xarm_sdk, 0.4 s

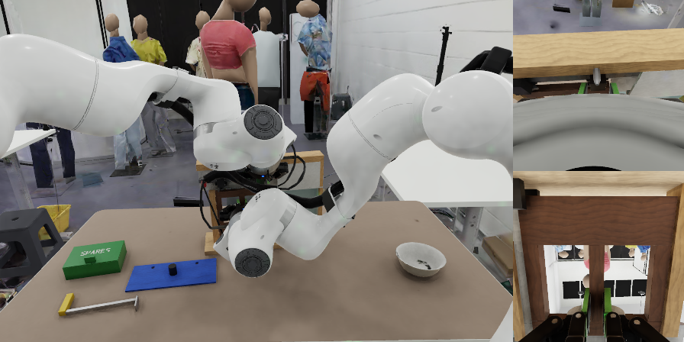R 599 27 135, 99 9 -14, -9 100 0, 17. L 578 -29 220, 76 2 -64, 3 -100 0, 35. Camera -268 -27 581, 93 1 -37, -1 -100 -4
right.set_servo_cartesian([598.7, 26.8, 134.6, 179.5, 82.0, -175.5])
right.set_gripper_position(161)
left.set_servo_cartesian([577.5, -29.2, 219.9, -180.0, -49.9, 1.6])
left.set_gripper_position(335)

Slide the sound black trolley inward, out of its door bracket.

right.set_servo_cartesian([598.8, 26.8, 134.5, 179.4, 82.0, -175.5])
right.set_gripper_position(0)
left.set_servo_cartesian([588.9, -17.9, 208.7, -180.3, -49.9, 1.8])
left.set_gripper_position(331)
